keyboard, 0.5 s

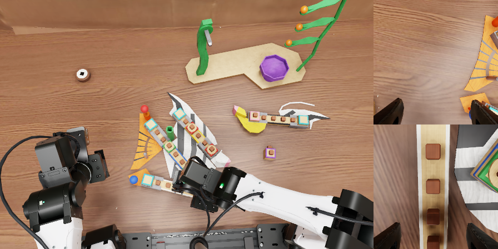R 38 834 94, -23 97 6, 24 0 97, 57. L -251 704 160, -9 86 50, 98 -2 21, 60. Camera 888, 0 94 34, 100 0 0

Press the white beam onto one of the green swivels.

R> a3 f21 j1 x1
